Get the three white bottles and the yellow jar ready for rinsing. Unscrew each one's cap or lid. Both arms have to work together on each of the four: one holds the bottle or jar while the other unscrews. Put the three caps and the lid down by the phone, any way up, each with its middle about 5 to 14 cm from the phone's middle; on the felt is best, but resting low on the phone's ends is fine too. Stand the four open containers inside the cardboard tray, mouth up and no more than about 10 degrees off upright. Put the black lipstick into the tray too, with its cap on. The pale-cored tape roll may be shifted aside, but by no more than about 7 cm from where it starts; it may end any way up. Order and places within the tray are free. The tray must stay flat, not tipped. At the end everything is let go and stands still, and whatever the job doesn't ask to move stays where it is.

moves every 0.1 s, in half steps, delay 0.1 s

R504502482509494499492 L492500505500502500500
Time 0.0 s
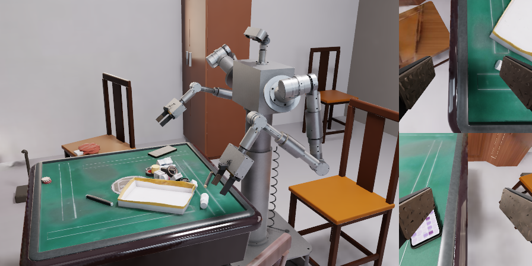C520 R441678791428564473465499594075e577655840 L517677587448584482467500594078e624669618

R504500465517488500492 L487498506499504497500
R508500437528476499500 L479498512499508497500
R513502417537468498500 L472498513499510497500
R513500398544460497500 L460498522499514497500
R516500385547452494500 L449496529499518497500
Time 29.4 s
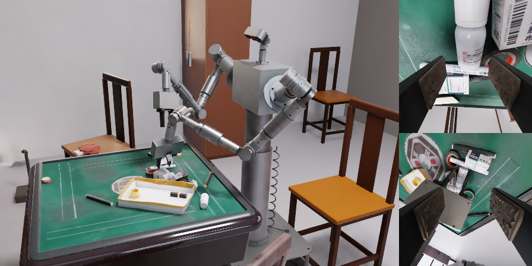C520 R459656711501594466560527576053e501657770 L454705692480592534415500448049e552661637

L520520503
L516520497
L510522491e508506477
L505512493e502502477
L501502496
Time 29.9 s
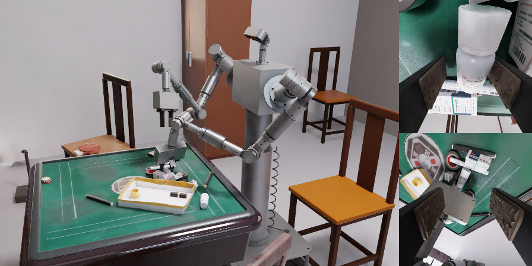C520 R459656711501594466560527576053e501657770 L458709692480592534414500448049e555663636

hold
hold
hold
R500500500500500500492 L500500500500500500474
R500500500500500500492 L500500500500500500474
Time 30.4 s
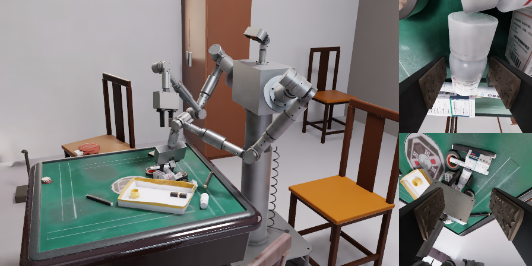C520 R459656711501594466560527576048e501657770 L457709692480592534414500448035e554663635

L500500500500500500489
L500500500500500500489
L500500500500500500489
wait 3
L501484498
L501468498
L502440494
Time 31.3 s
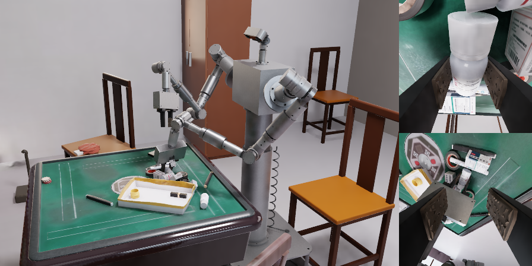C520 R459656711501594466560527576046e500657770 L458706692480592534414500448035e554662634

L503418492499504502490
L503426491495524515490
Re488502510 L504438489492544529490
Re487502512 L507460486485562541490
L508476484478574549490e521510418
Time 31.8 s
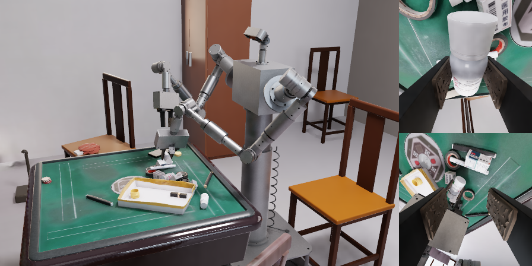C520 R459656711501594466559527576046e500657771 L459687689470589535405473487035e553662624

L509488482472578554490e525506411
L507492479469578557490
L509492482465574555490
L507492481460572558490
L507490481456572558490
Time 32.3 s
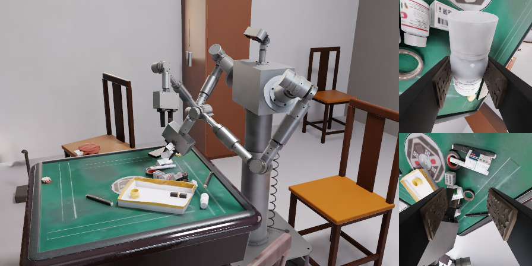C520 R459656711501594466560527576046e499657771 L461683685450578537451439562035e560661602

L509490480452570557490
R504502484 L509490482447566558490e523476423
R507504469e498496495 L507490481445562559490e523474430
R515506440e502492484 L509490482441560557490
R522510414 L509490482437558558490
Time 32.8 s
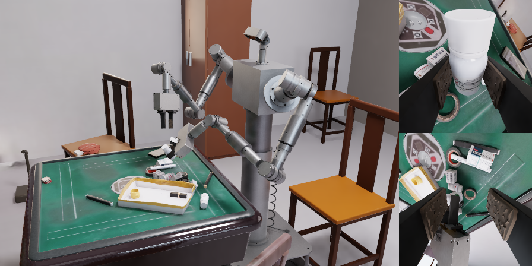C520 R460657704500594466560527575046e500656769 L463680681434565537524472593034e564654583

R525510407 L506490483441548551490
R524510409 L505492485446542544490
R518506432 L504494489461530533490
R514502456e488490491 L501494492473518522490e505490485
R507502479e484496503 L499496496486508510490e505500498
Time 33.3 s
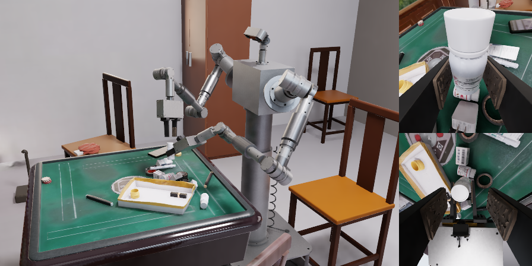C520 R466660684501594466560527575046e502652762 L463678678424554535555527579034e564645571

hold
hold
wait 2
R497510497501502503500
R496518492
R498530489501500503500
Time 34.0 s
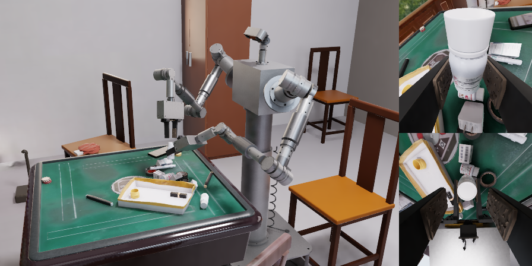C520 R465661682499594466560528575046e501653763 L464678678424554535556528578034e564645570

R498538487
R500532489e493510519
R501524492e487508519
R499514497
R500504500
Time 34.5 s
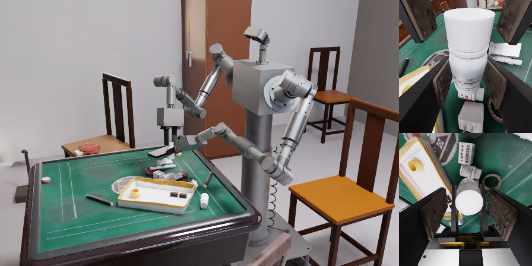C520 R465668680498594467559528576046e500654766 L464678678424554535556528578034e564645570

hold
hold
R502500501500502500475
R504500501500502500475
R503500499500500500492
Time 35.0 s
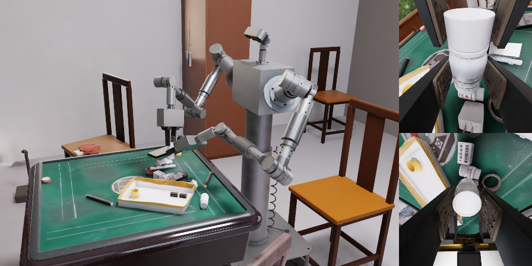C520 R465669680498594467560528575030e499654767 L464678678424554535556528578034e564645570

R500500500500500500492
R500500500502454518492
R502500501503408533490
R499498502502398537490
R497498503502400537490
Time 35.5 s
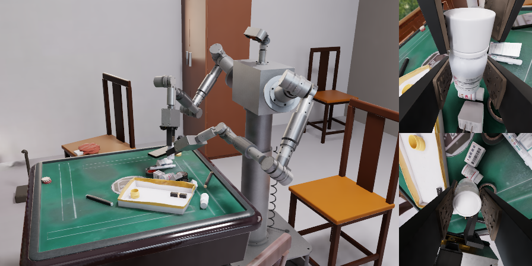C520 R465669680498594467504534594029e492654770 L464678678424554535556528578034e564645570

R497498503504400537490
R497498501504400537490
R497500501502400535490
R497500501502400535490e466486518
R497498503504400537490e471486515
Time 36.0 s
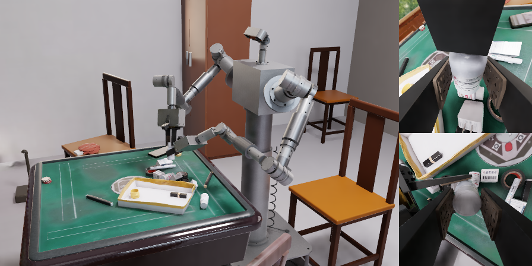C520 R466668680498594466410513541029e478649778 L464679677424555535556528578034e564645570

R499498502502400537490
R499494502501446520490
R498488506501492503490
R501482509e512504490
R501476509e516506486
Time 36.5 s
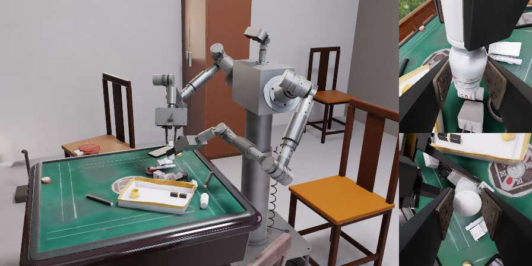C520 R466665681499594467400501508029e474647779 L464678678424554535556528578034e564645570

R501476509
R503474510
R502484505
hold
hold
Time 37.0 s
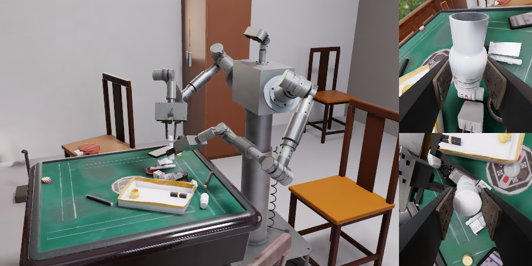C520 R466661682498594467400501508029e474646778 L464678678424554535556528578034e564645570

hold
R498490512
R494478523
R491480543503506499490 L492502487504498501490
R489488560505512498490 L485506471506494500490
R491522579512526491490e521532529 L473510446509488499490
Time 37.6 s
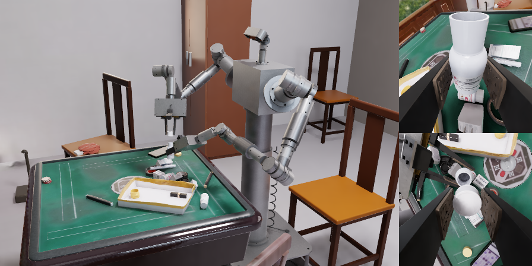C520 R464658694498595470401502516029e475649783 L461678674422552535554525581034e568645569

R491552595515536488490e535546538 L461512424513486500490
R494566600517542487490 L452516408516482502490
R493572602519544488490 L448518396519480500490
R493574602519544490490 L447518394521480501490
R494574604520544492490 L445518393521480501490e546516502
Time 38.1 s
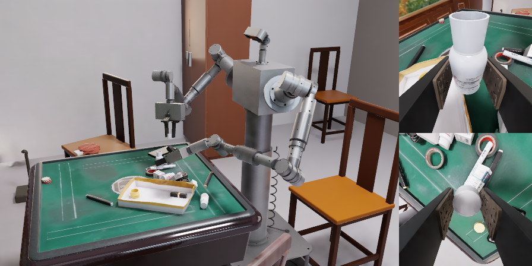C520 R462676720500599487416507554029e483659795 L447682648416546529538510592034e578647566

R494576600519542494490 L447524398521482501490
R494578593518542496490 L452526404520484503490
R496584571514530497490 L467544433512488502490
R498590548509520499490 L480564461508492501490
R502584524504510499490 L493568485
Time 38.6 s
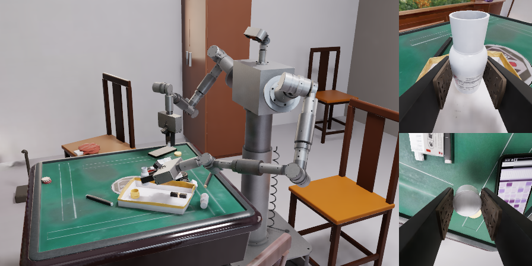C520 R461697739500600500435500576029e492666809 L437694629412541525527499596034e586652570

R502574507 L499564497
R502550501 L501546503
R502530501 L501526503
R500520500 L500518500
R500516500 L500518500
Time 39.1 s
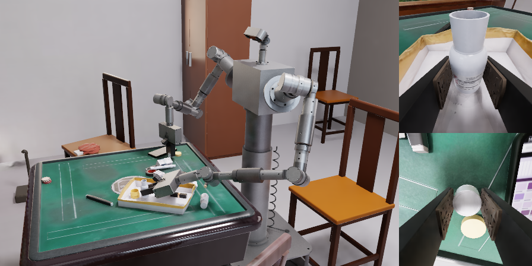C520 R461708739500600500436500577029e497668813 L437703629412541525527498596034e588657576

R502510501 L500510500
hold
hold
hold
R500500500500500500514 L500500500500500500514
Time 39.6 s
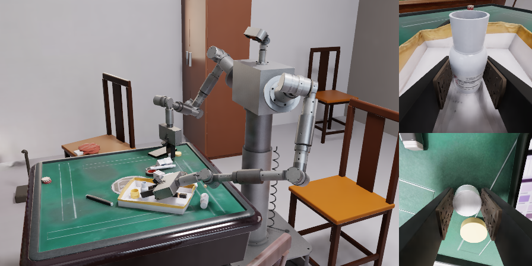C520 R461709740500600500436500577029e497668814 L437704629412541525527498596034e588658577

R500500500500500500512 L500500500500500500515
L502500501500500500505
L500500500
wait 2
R500486500 L514488497
R500470500 L528476493
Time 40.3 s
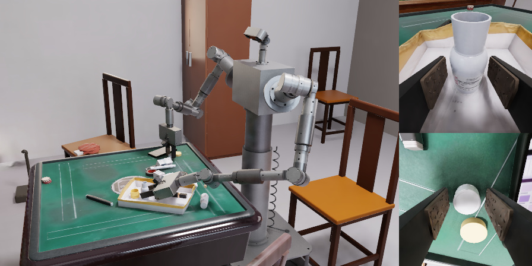C520 R461708740501600501436500577041e497668813 L438702630412540526527498596047e589654573

R499444497 L547456487496502492500
R499424497 L561442479494502487500
R501430475490502505500 L561426477490504475500
R504444455481504510500 L559418479486506461500
R508474424466508518500 L556418503482514474500
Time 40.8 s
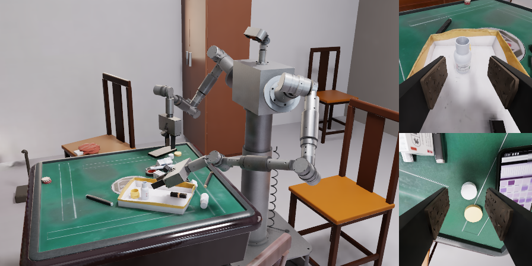C520 R461691732494599489438505578041e499668811 L455684626424560525531499595047e588635554

R509496399453512524500 L556424529482518491500
R513508392446512525500 L569444563484524509500e517482489
R515514388444512527500 L572452590483532524500
R516516391442512526500 L572466590485528524500
R514514390440510525500 L564468582487524525500e538542518
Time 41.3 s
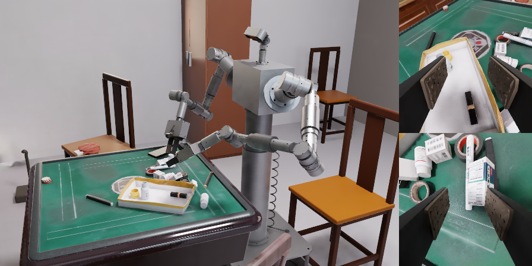C520 R463692701467575443442532575041e519673817 L473669645423554534552521583047e587624547

R514516403449508518500e601504528 L547478559489518517500
R513514416457506514500e578500507 L531486537494510511500
R511508440471504509500 L515494518498506506500
R507506462483502505500 L503500503
R503502480492502504500
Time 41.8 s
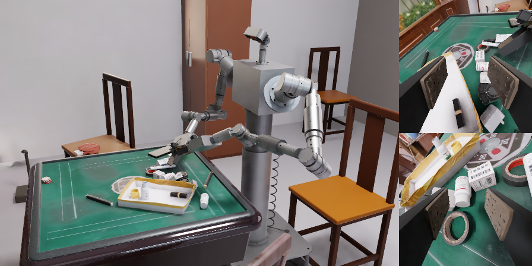C520 R465694684457551425441547566041e536674822 L479666653422550538556528578047e591628549

R502500494
hold
hold
hold
R500516489
R499530480
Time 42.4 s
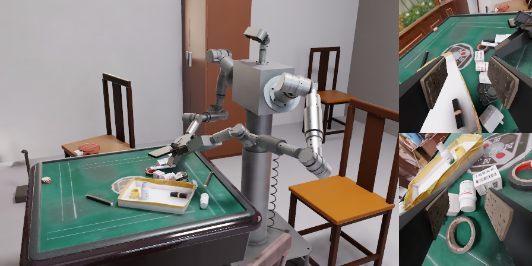C520 R466697682457551426441547566041e536674820 L479666653422550538556528578047e591628549

R499542472
R498548465
R497538473
R495526483
R496514492
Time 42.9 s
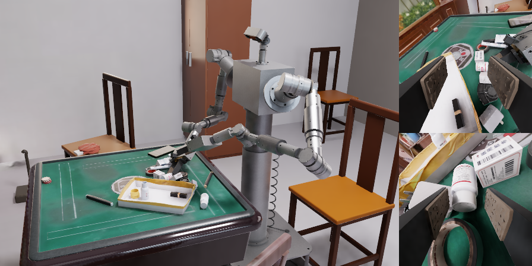C520 R464706675457550425441547566041e536674816 L479666653422550538556528578047e591628549

hold
hold
hold
R503504499500500500480 L500500500500500500505
R503508499500500500480 L501500498500500500505
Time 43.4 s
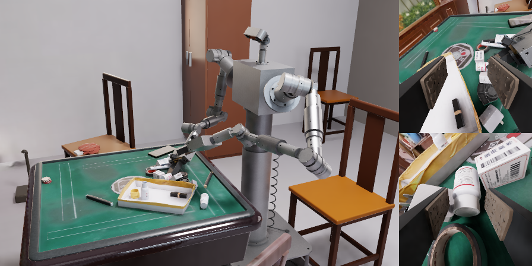C520 R464706675457550425441547566029e535674815 L479666653422550538556528578051e591628549

R503504499500500500493
R502502501500500500493
R504486506501500498493 L499502504
R507470509 L498504506497502501500
R509470510 L498506510495502502500
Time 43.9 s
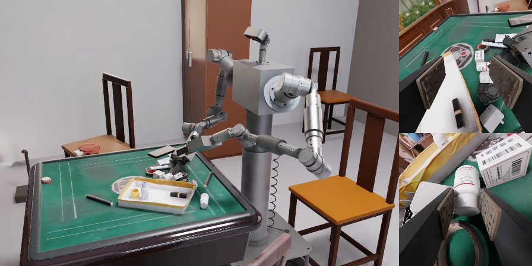C520 R466703676457551425441547566029e537674816 L479667653422550538556529577052e590629549

R509468510 L499506515497504503500
R514452514 L498506518496506505500
R521434518 L495508519494506504500
R517438517487508478490 L495510526492508505500
R509448512475516457490 L496512528491508507500
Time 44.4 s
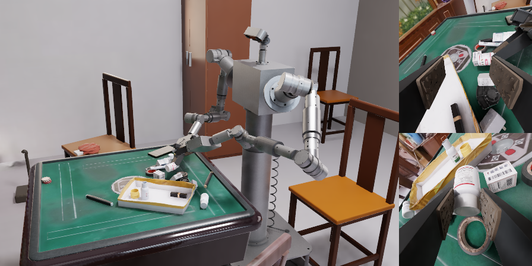C520 R470690680459551424446553565029e541673815 L478669658422549540559535573052e587631551

R502462505466522435490 L495514532491508507500
R499470502458528415490 L493514536490510509500
R496472501462530405490e543488441 L494514534490510509500
R496472499463530402504 L495514530491508507500
R497470497468530399500 L497510526492508505500
